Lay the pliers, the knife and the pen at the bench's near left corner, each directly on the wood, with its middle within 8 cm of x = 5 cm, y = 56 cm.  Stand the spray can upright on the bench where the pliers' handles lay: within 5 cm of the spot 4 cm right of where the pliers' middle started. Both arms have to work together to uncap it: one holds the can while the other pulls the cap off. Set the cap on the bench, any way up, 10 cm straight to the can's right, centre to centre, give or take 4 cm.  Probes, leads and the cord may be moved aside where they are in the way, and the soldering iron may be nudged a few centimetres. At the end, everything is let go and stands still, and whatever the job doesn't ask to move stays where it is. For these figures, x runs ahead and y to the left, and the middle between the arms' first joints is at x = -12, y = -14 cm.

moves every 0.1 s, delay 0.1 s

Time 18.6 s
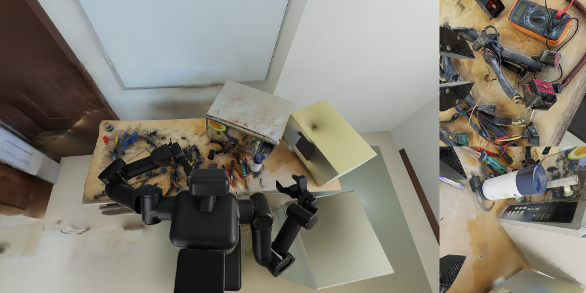C562 R604795359474559576594499533103e566774248 L459802384506598519411514456035e378746334

L576504506504520501500
L575504506505519501500
L575506506505518501500e560501537
L573509506504517502500e561494534
L568513508505515503500
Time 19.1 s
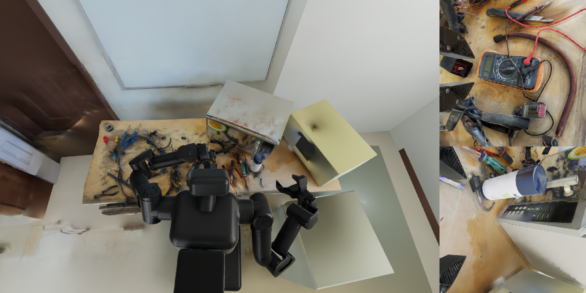C562 R604795359474559576594499533103e566774248 L495807387510597522402513488035e405755352

L565516507505513504500
L556519504503511504500
L549519503502509503500
L536516504502506503500
L529513502502505503500e532489506
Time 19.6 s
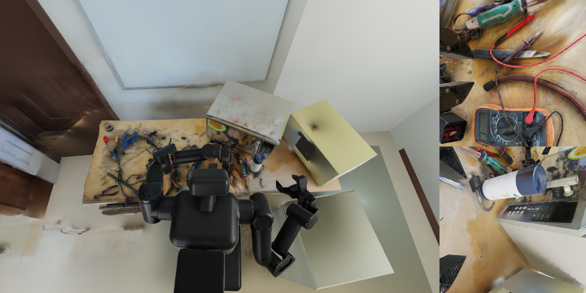C562 R604795359474559576594499533103e566774248 L522816391509596525401508507035e431754361

L520508502502503501500e521488505
L512503503502502501500
L505501503
L502500502
hold
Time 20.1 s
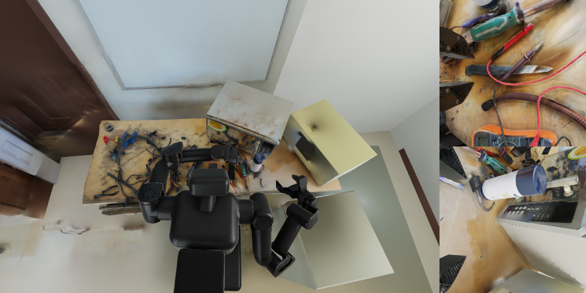C562 R604795359474559576594499533103e566774248 L530819391508596527401505512035e440751363

hold
hold
L500506501
L501512502500499500500
L500519502
L501523502499498500500
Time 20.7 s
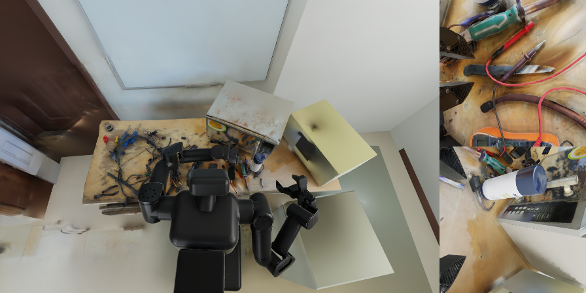C562 R604795359474559576594499533103e566774248 L530823392508596527401506511035e441752363

L500520502
L500514502
L501510502
L501509502
L500505501500500501465
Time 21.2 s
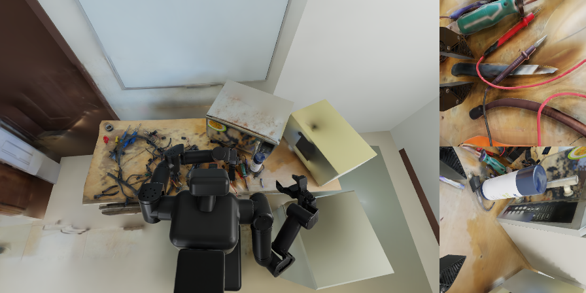C562 R604795359474559576594499533103e566774248 L530830394508596527401506509035e442753361

L500502500500500501465
L500500499500500500473
L499500499500500500478
L499501499500500500478
L499501501500500500478
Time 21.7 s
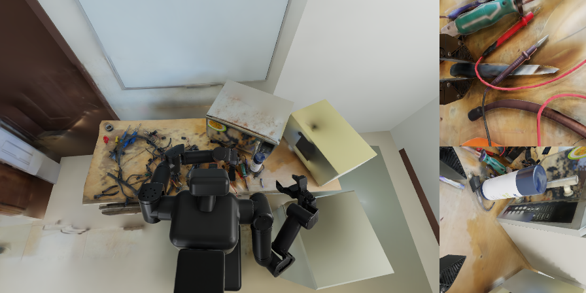C562 R604795359474559576594499533103e566774248 L531830393508596527401505510023e443753361

L499497502503499499490
L499494504506499498490
L499485506511499497490
L499478509516499496490
L499473513521499495490
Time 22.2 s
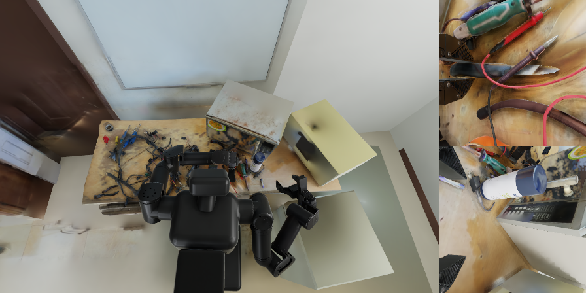C562 R604795359474559576594499533103e566774248 L530825397510592539401507509023e440754361

L499471516523499496490
L498472519523499496490
L498472521523498497490
L495475523520498498490
L496477523517499498490
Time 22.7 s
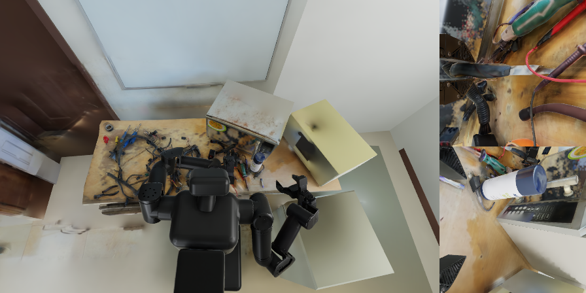C562 R604795359474559576594499533103e566774248 L529810408512565575401508509023e435755361

L493476521513499498490
L489476516509499499490e489499501
L480475506499498500490e480494503
L472477497490497500490
L471480495486497500490
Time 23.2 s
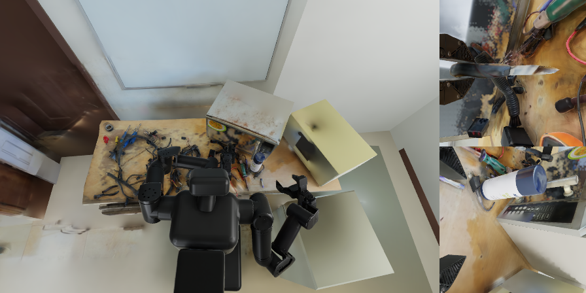C562 R604795359474559576594499533103e566774248 L522799412511561578401509507023e430753362

L471485494484496501490
L476489495486496501490
L481490497490496500490
L487494498493497500490
L491496499496499500490
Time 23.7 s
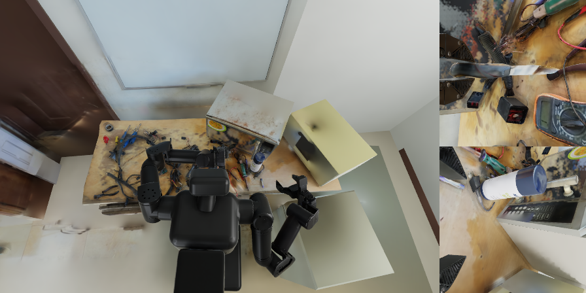C562 R604795359474559576594499533103e566774248 L511795408506578563400509499023e421747363

L496497500e496491503
L498498501e498492503
L499498501
hold
hold
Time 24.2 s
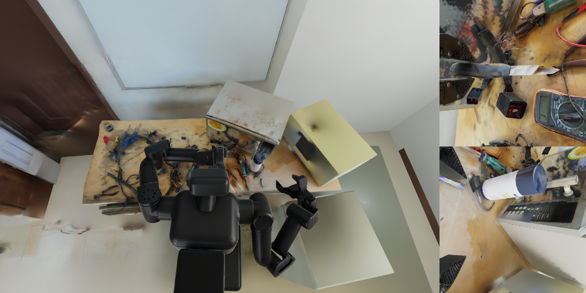C562 R604795359474559576594499533103e566774248 L510795408506579562400509499023e419745364

hold
R499501500499498499460 L494499500499499500490
R498501499499495498460 L488500498497498499490
R496502498498490496460 L473501496494495498490
R495504497497486495460e529481489 L461503493492493497490
R494505497495482494468e537476490 L445504491488490496490
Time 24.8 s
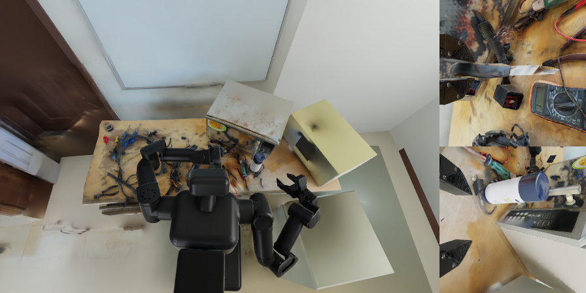C562 R602795359467561572589494545058e572771248 L501795405506583556401511493023e411745361

R494508494494479492478 L435505488486488496490e444490480
R493506496494477492489 L428505489486486496490e439486473
R494507496494476492500 L426504489486486496490
R494506496495476491500 L425503490487486496490
R494506496495477491500 L424504490488486496490
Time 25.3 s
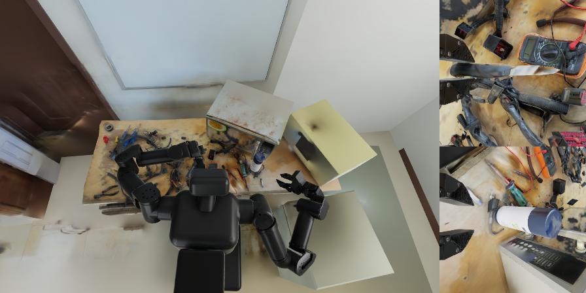C562 R599798357452572550563488577036e590762249 L469797397504594534406516469023e385739346

R494506496494477491500 L424504489490485497490
R494505496494476491500e538472515 L423504489492485498490
R494505496494476491500e538468516 L424504487493485499490
R494507495494476491500 L423504487494484499490
R493507495494476492500 L424503487496484500490
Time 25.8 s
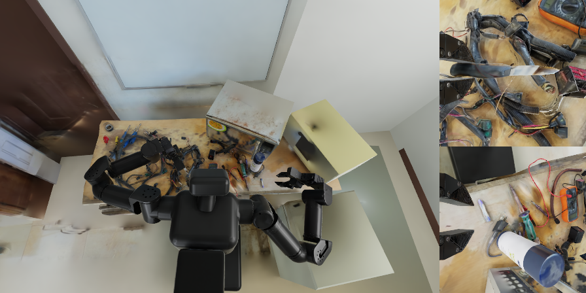C562 R595800355450584522523488597036e605750258 L433799390504598521418515444023e366727322

R493506496495476492500e528472524 L423503488497483501490
R493506498497475491500e527469525 L423503488498483501490
R494508496497475491500 L423503487498483502490
R494509496498475492500 L423504485498483502490
R494508498499475492500 L424504485498483501490e500465468
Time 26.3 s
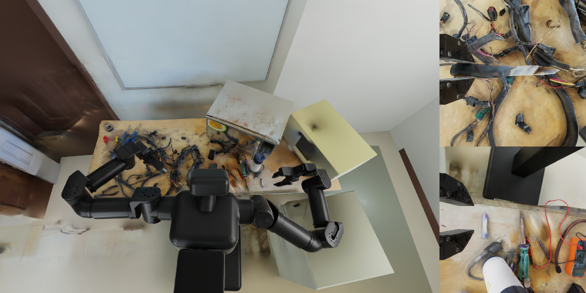C562 R592802353457590500483492598036e616739269 L401800384498598519434513426023e360714301

R493508499501475493500e516474528 L424504485498483502490e503466474
R493509500502475493500e514473528 L422507482497484503490
R495511497501475493500 L425509480498485503490
R494511498502475494500 L425507482499485503490
R494510499503475495500 L426507481499486503490
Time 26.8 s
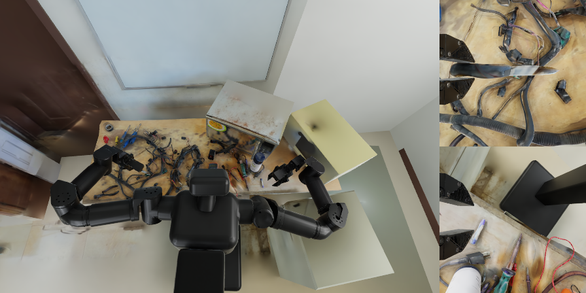C562 R589807353472595488442493581036e622729282 L365802376491598516456511411023e361702290

R494509501504475495500 L426508482499486504490
R495510501505476495500 L428510481499487504490
R495510501505475496500 L429511480499488504490
R494509501505475496500 L428512479499489505490e499500510
R495509501505475495500 L430513480499489506490e498504514
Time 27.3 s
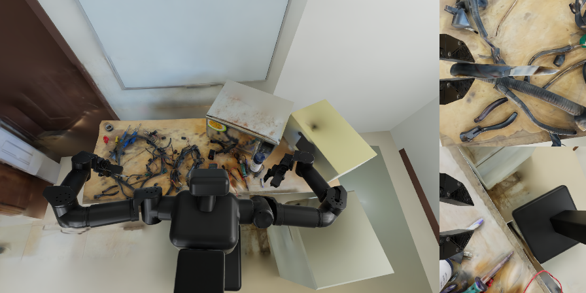C562 R586812354484598488412492547036e623720295 L330806366482598513476508403023e362701289

R493509500505475496500 L436515480498490505490
R492510499505475496500 L442517482498491504490
R493509499505477496500 L458527488499494503490
R493508500504478497500 L473537493499497502490
R493507500504481497500 L489539496
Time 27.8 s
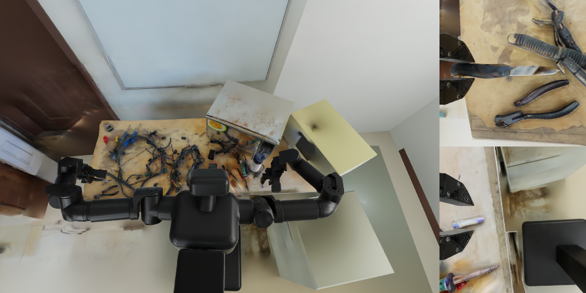C562 R582817355496600495400496502036e622713305 L301817358472596508490506401023e360708296

R494507500503483497500 L495534498
R494506499502486499500 L499525499
R496504500502488499500 L500519498
R497503499502493499500 L500514498
R497502499501495499500 L500512498
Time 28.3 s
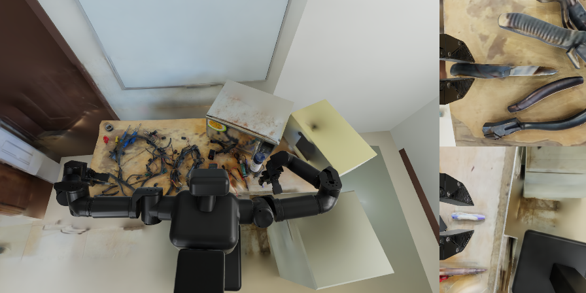C562 R581820355499600499402499481036e621711309 L300827357473596508490505401023e360715301

L499507499500499500515
L499503499500499500515
L499501499500500500514
L500501499500500500507
hold
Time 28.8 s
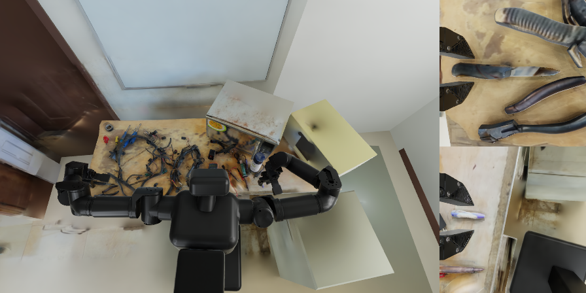C562 R580820355500600500402500478036e621711310 L300829357473596508490505401037e360716302

hold
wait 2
R502506500500502500500 L500495500
R503511499500503500500 L500489500
R504517498499504500500 L501475501
R504521497499505500500 L503465502
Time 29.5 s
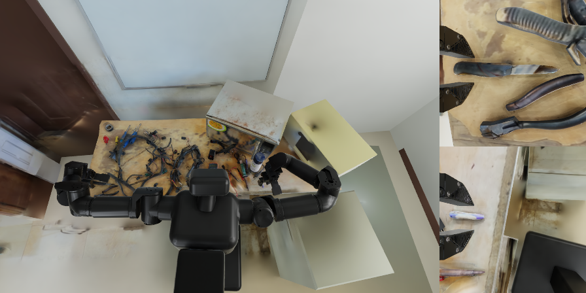C562 R580823355500600501402500480036e621711310 L300827357473596507490504401037e360715301

R504518497499503499500 L512462504501501497500
R502514496 L522464505500502496500
R501511498 L535468508499503494500
R501510498 L545471509499504493500
R501506498500501500464 L552474510500506492500
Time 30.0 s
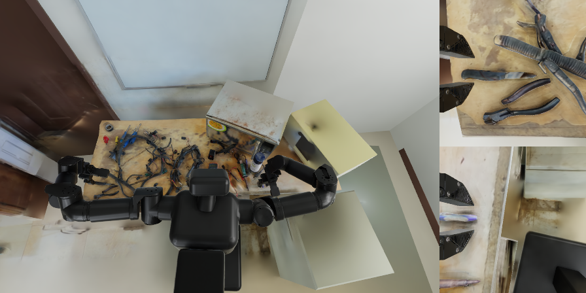C562 R581830355500600500401500483036e620712313 L314810359482598506487503401037e361704294

R502502498500501500464 L555476510500506491500
R501501499500501500474 L557478511500507491500
R501500499500500500490 L558480512500509492500e504485496
R501500499500500500490 L559483512500511493500e503487499
R501500499499500500490 L558487510500512494500
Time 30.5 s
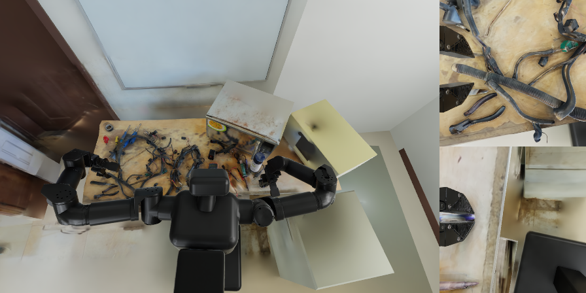C562 R582831355500600500401500484011e620712313 L343800366498600507475506404037e362698290

R499494500 L560490511501514493500
R498487500 L560490513501515493500
R494470502 L561491515502515493500
R491457504 L563492515503516493500
R475455510503501505490 L563492513503517492500
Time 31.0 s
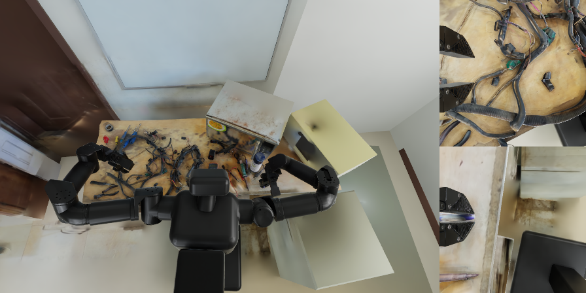C562 R580823353501600498401500484011e621711311 L370797372510599508455512411037e362698292

R460459512503502509490 L564492512504517492500
R446468512502502512490 L563492511505517491500
R438475513502502513490 L564492509505519490500
R434479511502501514490 L563492508506519489500
R433481509501501515490 L564492507507519488500e499517519
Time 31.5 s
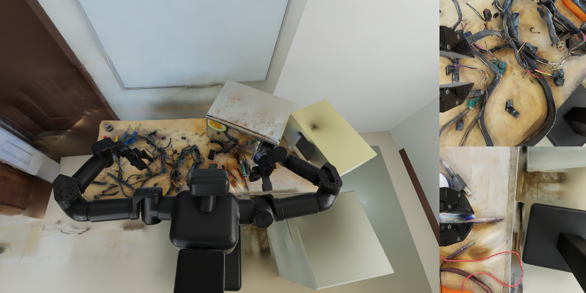C562 R555806357481598501402482489011e620707313 L401793378528596510434527430037e361705298

R433483510500502515490 L563492504508520488500
R433486511500502514490 L562494500508521487500
R433488512500502514490 L562494500508521486500
R432490512499502515490 L560493502508520486500
R431492513499503515490 L556492502508518487500
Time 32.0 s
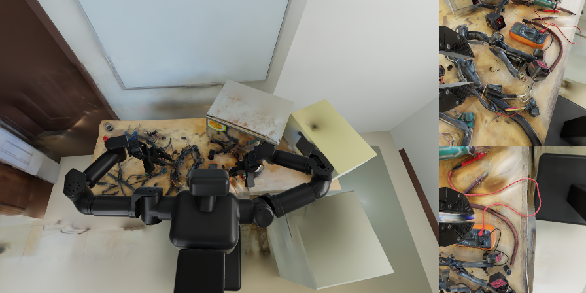C562 R521798362456590502411456494011e613703327 L432790380552585509423551462037e361717308

R432493514498503515490 L553492502507517488500
R435493513498502514490 L547492502507516489500
R438494514499503513490 L544493502507514489500
R446495511499502512490 L537494502505511491500
R453496509499502510490 L532495502504510493500e516529519
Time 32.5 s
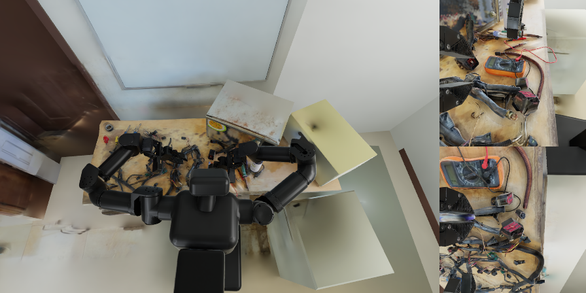C562 R488794369435576503424435500011e601705343 L456787380568573502428568490037e365732320

R463497509499502508490 L525495502504508494500e515525516
R469497506499501507490 L521497501503506495500
R480498505499501504490 L514499500502504497500
R487498502500500503490 L509499501501503498500
R494499502 L504499502
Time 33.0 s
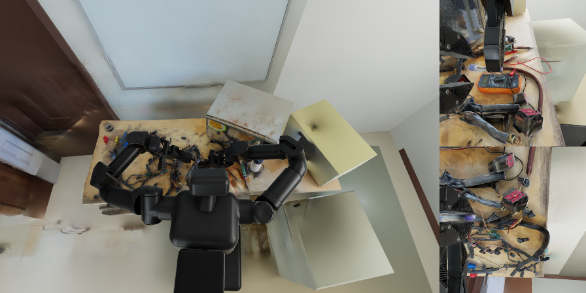C562 R472792371426568503432426503011e594709351 L466786381574567497433574502037e371741326

R498500501 L501499502
hold
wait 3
L503503500
L506507500
L512512499
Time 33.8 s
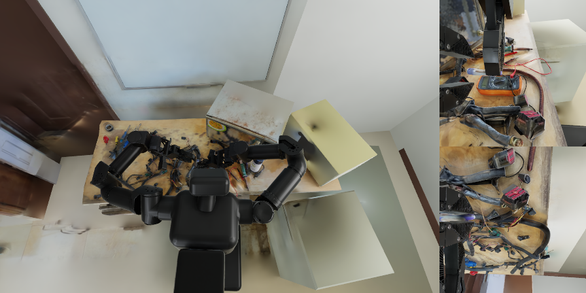C562 R472792372426567503433426503011e593710351 L467786381574567497433574503037e372742328

L516515498
L515513497
L512510498
L509507499
L507505498
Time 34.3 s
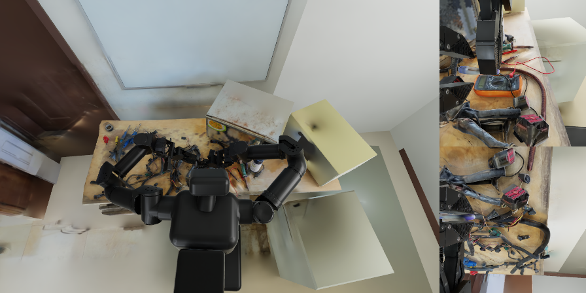C562 R471792372426567503433426503011e593710351 L473792381574567497433574503037e374746329

L504503499501500500462
L502502499501500500462
L501500500500500500471
L501499500500500499489
L501499500500500499489
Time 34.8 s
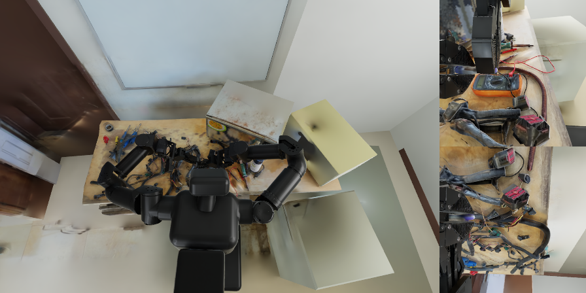C562 R471792372426567503433426503011e593710351 L474793381574567497433574503011e375747329

L501499500500500499489
hold
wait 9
R500500500500500500530
R500500500500500500530
R500500500500500500525
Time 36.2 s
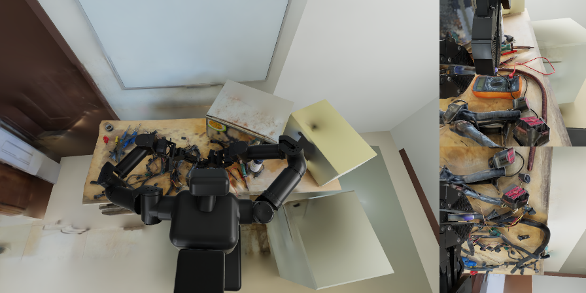C562 R471792372426567503433425503022e593710351 L475792381575566497434575503011e375747329

R501500500500500499510 L498503500
R505496500 L494503500499499503490
R509492500 L490503501498497504490
R519483500499501500500 L479503502496493508490
R527477499498502500500 L470504501494491511490
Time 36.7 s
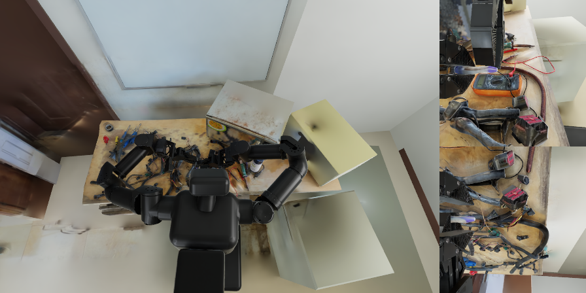C562 R474790371426567503433426503039e595709349 L472793381573569498431573499011e373745328

R534478499494506499540 L457505501492487515490
R536482497489508497540 L449506502491484518490
R536487496484511496540 L440506500490482519490
R535490497482513496526 L436506499490480519490
R535493495481514496514 L430507498491479518490
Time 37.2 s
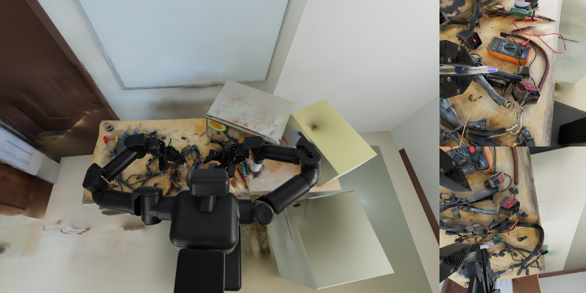C562 R492781369430571497431434530085e607705337 L446795381549587502419546465011e365730318

R533494494480514496506 L428508495491478516490
R532495495479514495500 L425508494493477514490
R532495495479515495500 L425508493494477513490
R532495496479515495500 L425508491495477511490
R532495494479514496500 L426508490496477510490
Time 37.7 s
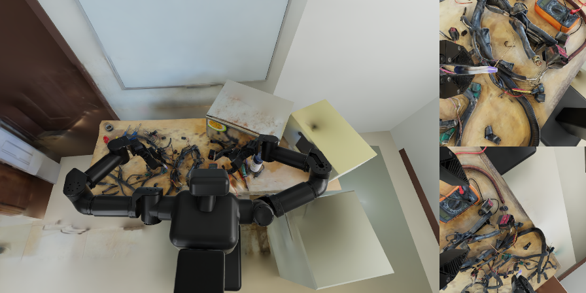C562 R508778365435575486439460568090e614705326 L412798378528596506432524430011e361710304

R532495496480515496500 L424508490496476510490e505454482
R533496496480516496500 L424507491496476510490e507459487
R535495495480516496500 L422509488495476510490
R537494495481517497500 L425509488496476509490
R541493497484520498500 L426508487497477508490
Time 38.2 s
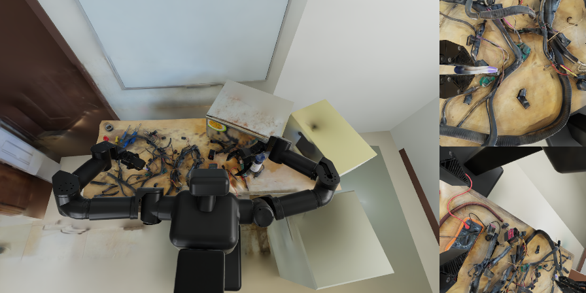C562 R525776362436573476459494591090e620709312 L377802373511599508464512407011e363695297

R544493497486522499500 L427508485497478507490
R545493497491524502500 L427510481498479506490
R546493499495526502500 L429511478498480505490
R546493501500527503500 L431513473499481503490
R545492503504526503500 L433513472500482502490
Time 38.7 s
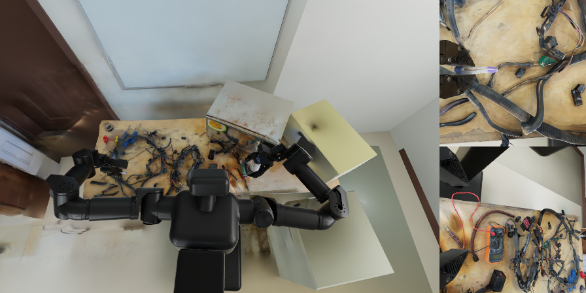C562 R548774362429570494501509600090e622723286 L343807364501600508498508400011e363693295

R543494504505526503500 L433514469499482501490
R542496505506526503500 L435515469500483501490
R538500508505526502500 L439516470500484501490
R535503510504526502500 L444516471500485501490
R528507514503523501500 L456522479500489500490
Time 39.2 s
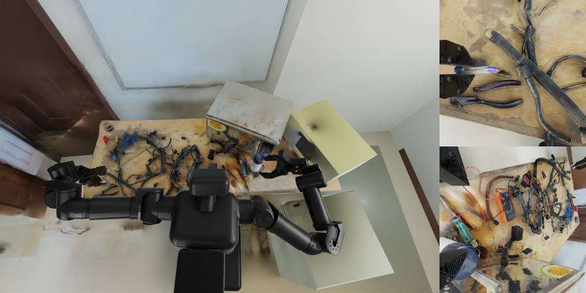C562 R567772366431566530541502591090e615738264 L316813350498600508524509403011e362699295

R523510517502521501500 L465529484500492500490
R514510518501517501500 L480532492500496500490
R509510518500515500500 L489531496
R505509516500511500500 L496523499
R502507513500508501500 L498517498
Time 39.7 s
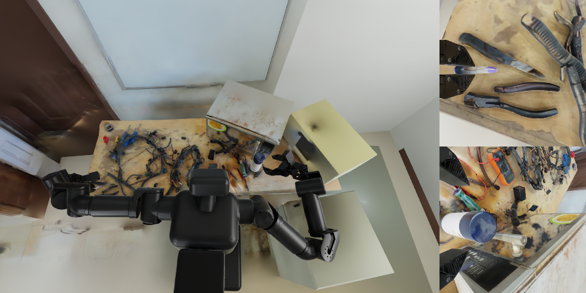C562 R576778377446565554570499571090e610744259 L304827345497600509533509406011e360715301

R501505509500505501500 L499512498
R501503506500503500500 L499511497
R500502502 L499506498499500500517
L499502498499500500517
L500500498499500500515
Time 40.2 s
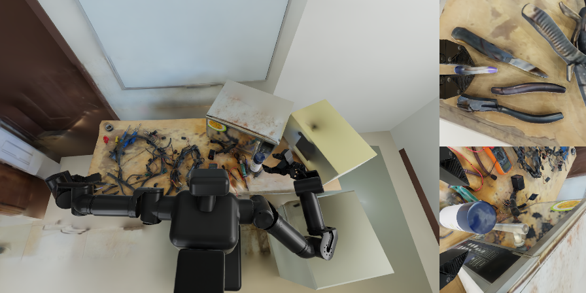C562 R577779379449565556574499568090e610745260 L303831345497600509533509406021e360719302

L500500498500500500507
hold
L499500498
L499500498
hold
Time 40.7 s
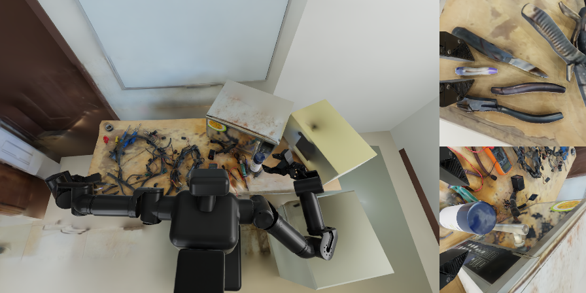C562 R577779379449565556574500568090e610745260 L303831345497600509533509406027e360719302

hold
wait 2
R498503503 L500493500
R495506506 L500486500
R490513513 L501469501
R485519517 L503457503500501501500
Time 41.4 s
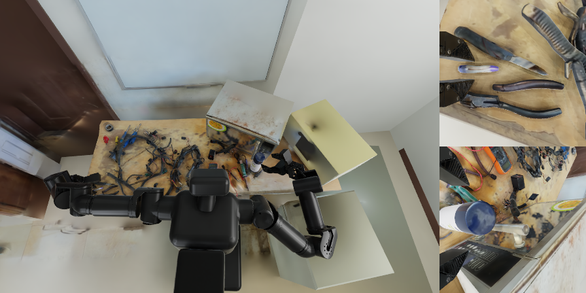C562 R575782382449565557574499567090e611746262 L304826344498600508533508406027e360713300

R484519516 L519456510499504501500
R486516513 L534463514498506500500
R490513512 L554469520497509498500
R491512511 L560471521497510499500
R493508508 L567475522497511498500
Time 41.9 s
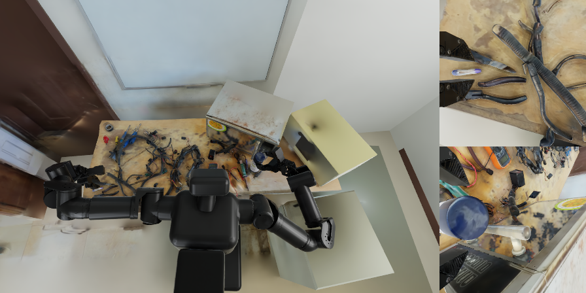C562 R568790388449565557574500567090e613746269 L323809352499600504523504403027e362696295

R495506506 L567478518497510498500
R498503504500500501460 L568482517498509497540
R500501501500500501460 L570485516499508495540
R501500500500501500460 L571489514500507494540
R501500500500501500460 L571491513500506494540e503492504
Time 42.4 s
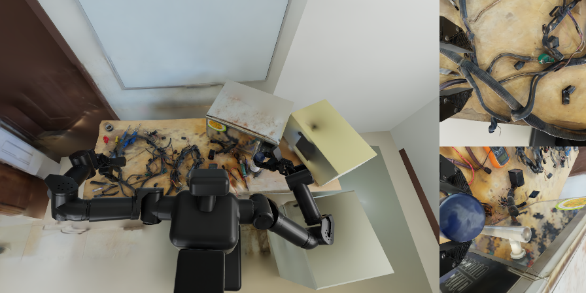C562 R567791390448564556574500568066e614747271 L353802360506600500510499401059e365688293

R500500500500500500460 L573493512500506493538e502496506
R500500500500500500460 L572494511500506493527
R500500500500500500460 L573496509500505492514
L575495507500505491505
R500493500 L575495505500505490500
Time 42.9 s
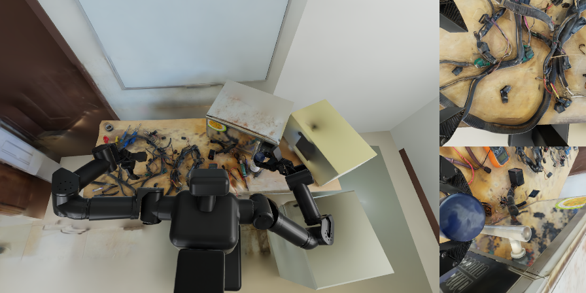C562 R567791390448564557574500567065e614747271 L389799367518598500502499400103e365689296

R500486499 L575495503500505489500
R498470499 L576496500500504488500
R497459499 L576496498500503488500
R491463493503495499490 L576496496500503487500
R485473485503491499490 L577495494500503485500
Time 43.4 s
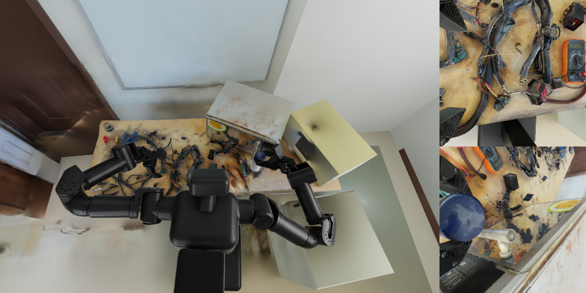C562 R566781387447565555573502568065e614745271 L425797369536593499497500400103e362702303

R476488473501488500490 L576496491499502485500
R470496467500485499490 L575496489499501485500
R467500463500484500490 L577495487499501484500
R467500463500483500490e493500484 L576495487499501483500
R468500463500484500490 L576497486499501484500
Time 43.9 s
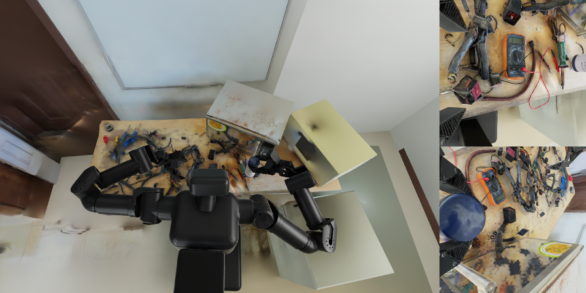C562 R553776372436564541554500584065e613744265 L461796366559581498496500400103e363727312

R467499464501484500490 L574500483498501485500e528569515
R471503468500486500490 L575502482499502485500e534569511
R476507472500488500490 L575505480498501484500
R485517482500493500490 L572509478497501486500
R492525489499497501490 L568511479498501487500
